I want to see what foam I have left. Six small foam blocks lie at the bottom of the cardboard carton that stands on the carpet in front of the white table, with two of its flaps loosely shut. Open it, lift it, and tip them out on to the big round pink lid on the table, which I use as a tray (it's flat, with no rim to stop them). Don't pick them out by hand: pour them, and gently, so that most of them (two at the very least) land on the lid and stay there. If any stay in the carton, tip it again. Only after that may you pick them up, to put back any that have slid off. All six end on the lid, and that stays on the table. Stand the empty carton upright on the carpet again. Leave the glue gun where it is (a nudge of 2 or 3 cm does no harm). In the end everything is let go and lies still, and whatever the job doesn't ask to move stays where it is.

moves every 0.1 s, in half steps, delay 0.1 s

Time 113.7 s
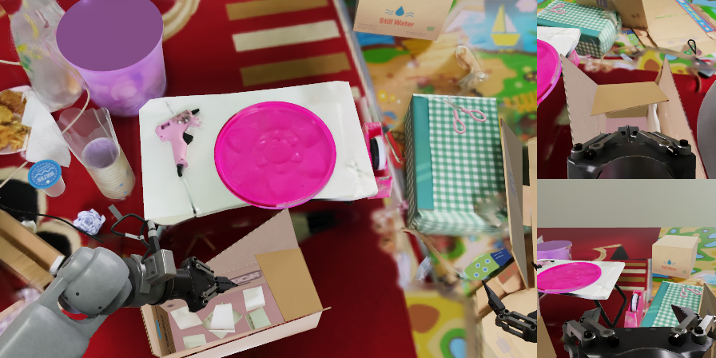C563 R601720319468532589594500534096e580687173 L485748320564574520528502404000e390689230

L551600510
L552592514
L554564515
L554546515
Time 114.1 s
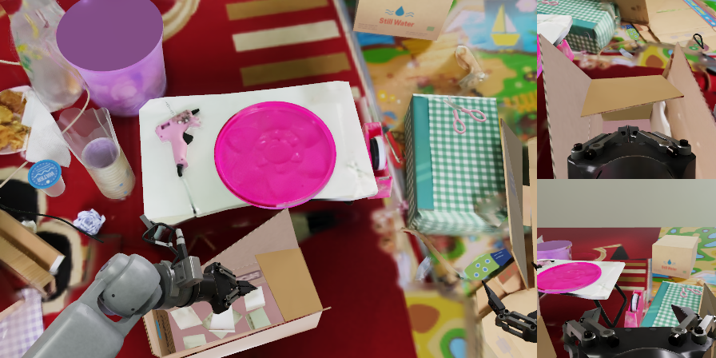C563 R601720319468532589594500534096e580687173 L496766322565574518527500404000e398696233

L546516515
L540496511
L526468509
L519448505
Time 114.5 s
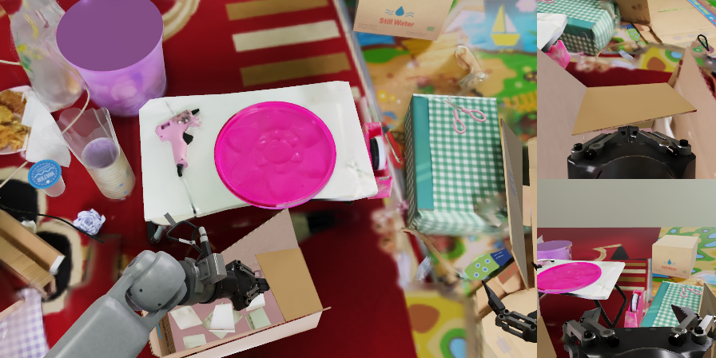C563 R601720319468532589594500534096e580687173 L504766325564574518528499404000e404698237

L523434506
L526432509
L542438512e522508519
L553444513e533512524
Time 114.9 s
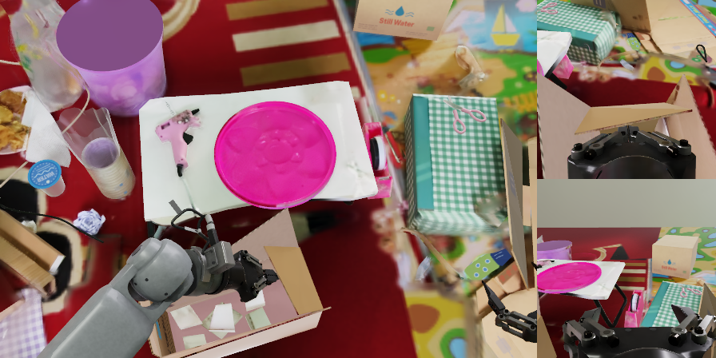C563 R601720319468532589594500534096e580687173 L508755326564575518528500404000e406699241

L558458514
L558472516
L549488510
L535496508e592544474
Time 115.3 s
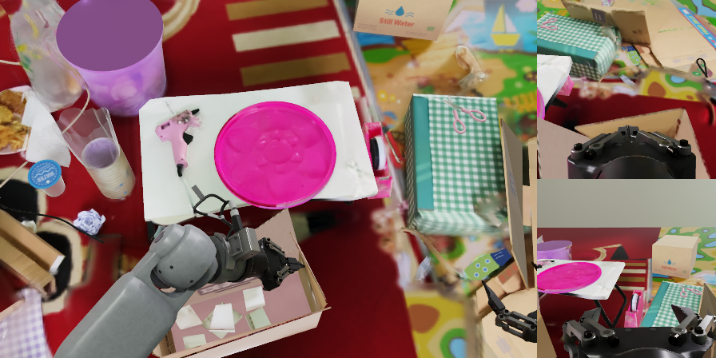C563 R601720319468532589594500534096e580687173 L519749329565574519527501404000e414702243

L502490499e559530467
L482478491
L427478492502498501514
L394480485502500501510
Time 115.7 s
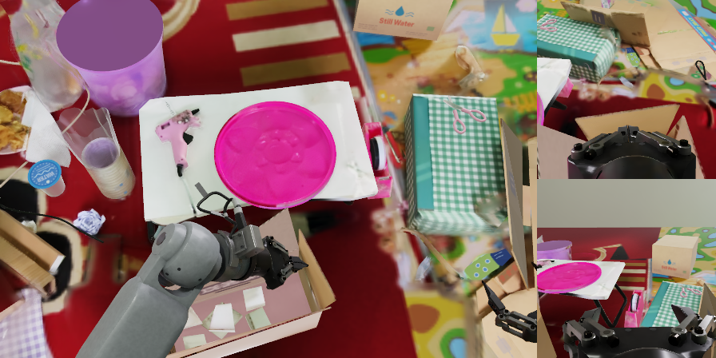C563 R601720319468532589594500534096e580687173 L514746328565574518527500404001e418705238

L375488486502500501518e437484449
L381488486500500500511e445484452
L385498489500498500521
L385506495501496502516
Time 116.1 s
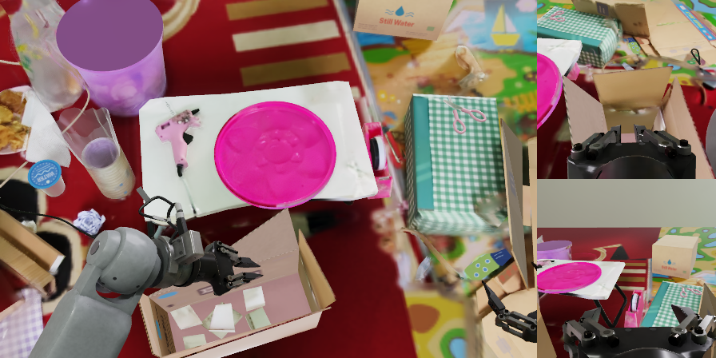C563 R601720319468532589594500534096e580687173 L489745325565574519528500404022e407701229

L389522496501496502528
L390530499501498502520
L401536499499496504525e454470479
L415532501499496504516e458470486
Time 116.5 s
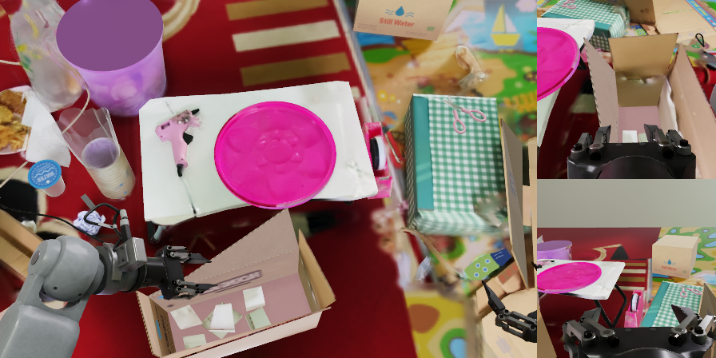C563 R601720319468532589594500534096e580687173 L468749325563575521530502405052e398697223

L440524500499498504515
L459518499499498502508
L482508499
L492506498
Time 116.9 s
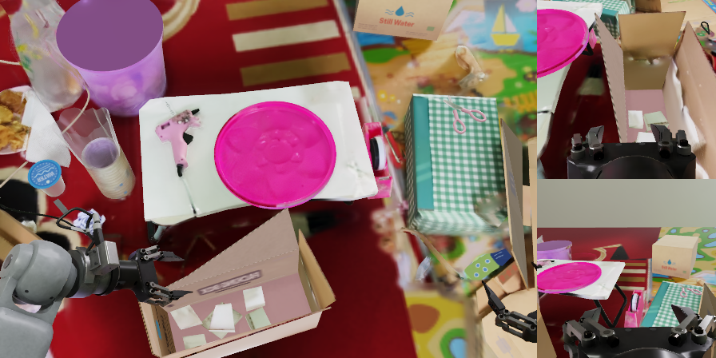C563 R601720319468532589594500534096e580687173 L459753325561576522531502405066e393694221

hold
hold
L523526508
L546554515499498502500
L559568512
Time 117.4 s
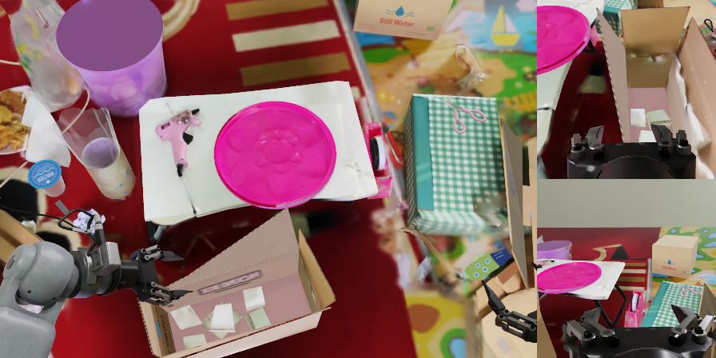C563 R601720319468532589594500534096e580687173 L463758327560577522532503405066e396695223

L552564514
L539552515500502500486
L535544510500502500486
L526536509500500500475
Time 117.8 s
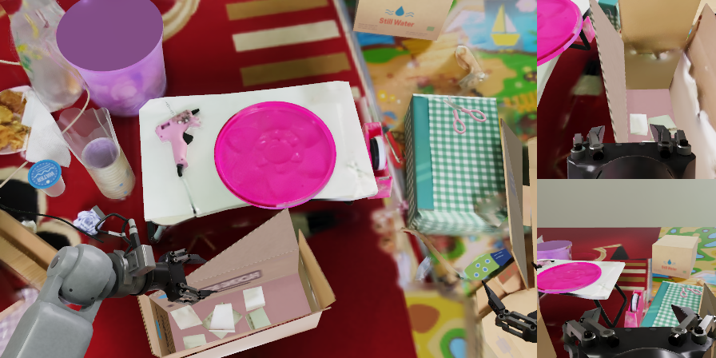C563 R601720319468532589594500534096e580687173 L471769330560577522531503405056e403700226

L527534507498500499483
L515520504498500499460
L506508502500500500460
L500500500500500500468
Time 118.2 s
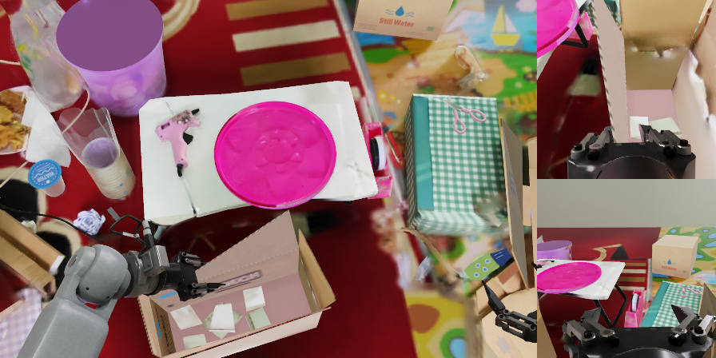C563 R601720319468532589594500534096e580687173 L474773331560577522532502405012e406701228

L501500498500500500488
hold
hold
hold
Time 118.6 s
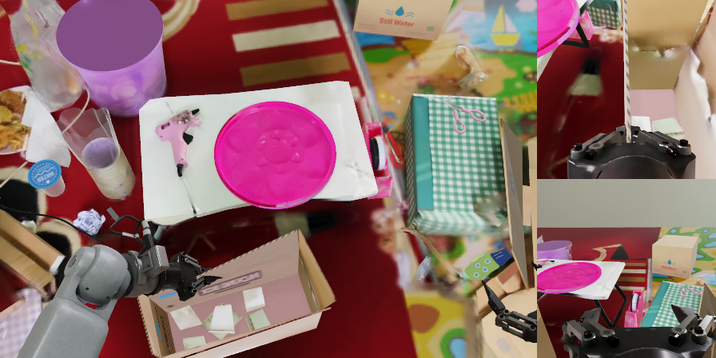C563 R601720319468532589594500534096e580687173 L474773331560577522532502405004e406701228

L502486499
L502470499
L501438502
L502412507
